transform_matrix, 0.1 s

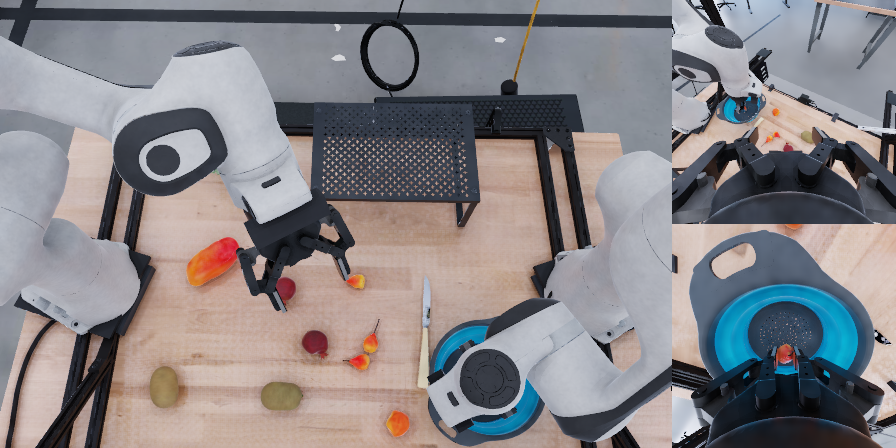R -160 -256 54, 12 -24 -96, 87 49 -1, 23. L -86 36 336, -56 -32 -76, -49 87 0, 84. Camera -284 -5 1027, 39 2 -92, 2 -100 -1
right matrix: -0.470 0.874 0.124 -0.160 0.841 0.486 -0.239 -0.256 -0.269 -0.008 -0.963 0.054; gripper: 0.023
left matrix: -0.666 -0.491 -0.562 -0.086 -0.373 0.871 -0.320 0.036 0.646 -0.004 -0.763 0.336; gripper: 0.084

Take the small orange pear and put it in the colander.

right matrix: -0.471 0.872 0.132 -0.163 0.836 0.489 -0.247 -0.250 -0.280 -0.006 -0.960 0.034; gripper: 0.000
left matrix: -0.666 -0.490 -0.562 -0.086 -0.372 0.871 -0.319 0.036 0.647 -0.003 -0.763 0.336; gripper: 0.085
